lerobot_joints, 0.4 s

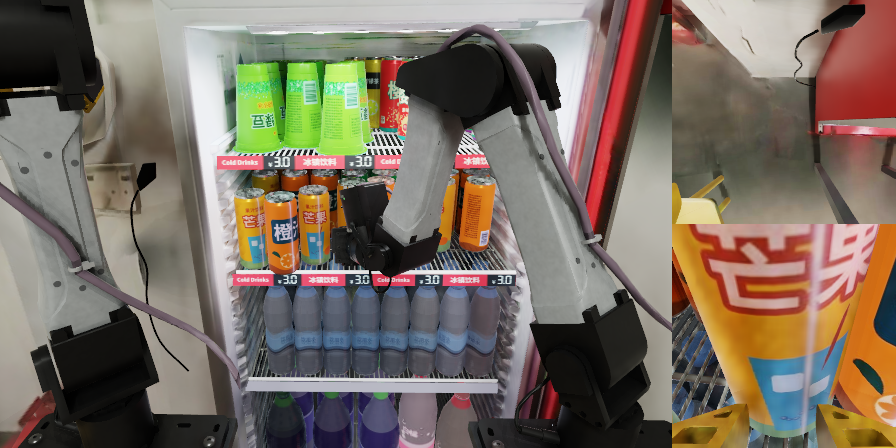R joints 36 120 44 54 26 11, 428 -7 32, 93 14 -34, 15 -99 -2, 27. L joints 41 89 110 -87 17 37, 270 402 308, 48 4 -87, 3 -100 -3, 94. Camera -310 2 371, 93 3 -38, 3 -100 -1
{"right_j1.pos": 35.7, "right_j2.pos": 120.4, "right_j3.pos": 43.9, "right_j4.pos": 54.2, "right_j5.pos": 25.6, "right_j6.pos": 10.6, "right_grip.pos": 29, "left_j1.pos": 41.3, "left_j2.pos": 89.1, "left_j3.pos": 110.1, "left_j4.pos": -87.4, "left_j5.pos": 17.4, "left_j6.pos": 36.5, "left_grip.pos": 100}

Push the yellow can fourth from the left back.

{"right_j1.pos": 35.0, "right_j2.pos": 117.8, "right_j3.pos": 42.2, "right_j4.pos": 55.0, "right_j5.pos": 19.7, "right_j6.pos": 7.4, "right_grip.pos": 28, "left_j1.pos": 41.3, "left_j2.pos": 89.1, "left_j3.pos": 110.1, "left_j4.pos": -87.4, "left_j5.pos": 17.4, "left_j6.pos": 36.5, "left_grip.pos": 100}
